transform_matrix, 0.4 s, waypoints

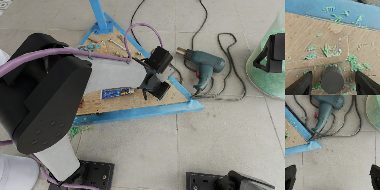R 273 -270 293, 43 1 -90, 0 -100 -1, 90. L 347 -14 15, 32 -23 -92, -57 -82 1, 51. Camera 50 0 549, 44 8 -90, 10 -99 -5
right matrix: 0.903 0.002 0.429 0.273 -0.004 -1.000 0.013 -0.270 0.429 -0.013 -0.903 0.293; gripper: 0.090
left matrix: 0.752 -0.574 0.323 0.347 -0.525 -0.819 -0.233 -0.014 0.398 0.005 -0.917 0.015; gripper: 0.051

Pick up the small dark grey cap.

right gripper: 0.055
left matrix: 0.757 -0.562 0.333 0.350 -0.514 -0.827 -0.228 -0.016 0.404 0.002 -0.915 0.017; gripper: 0.015
